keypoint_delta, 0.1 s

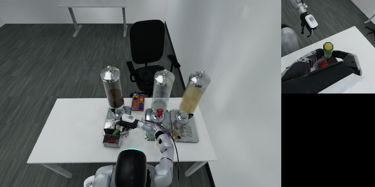R -155 877 418, -69 52 -50, -72 -39 58, 18, tips 11 115 167, 7 154 174, -1 112 104, -22 117 102, -41 127 102. L -276 1175 165, 45 87 21, -46 2 89, 31, tips 13 110 163, 20 163 176, 17 112 102, 38 117 97, 57 126 93. Camera 1108, 0 76 65, 100 0 0

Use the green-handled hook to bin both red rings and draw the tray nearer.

R498484490483484505509497484t500500500i500500500 L500500500498500504502499496t500501500i500500500
